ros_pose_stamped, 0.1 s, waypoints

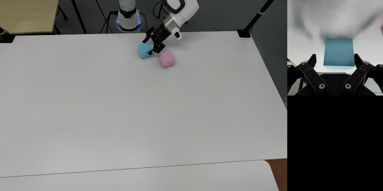R 380 136 38, 25 -65 -72, 92 38 -2, 89. Camera 1020 117 753, -42 2 -91, -3 100 3
pose: {position: {x: 0.3802, y: 0.1356, z: 0.0381}, orientation: {x: 0.512, y: 0.772, z: -0.218, w: 0.307}}
gripper: {position: 0.0888}

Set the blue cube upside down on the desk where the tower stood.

pose: {position: {x: 0.3886, y: 0.1350, z: 0.0326}, orientation: {x: 0.509, y: 0.769, z: -0.215, w: 0.320}}
gripper: {position: 0.0890}
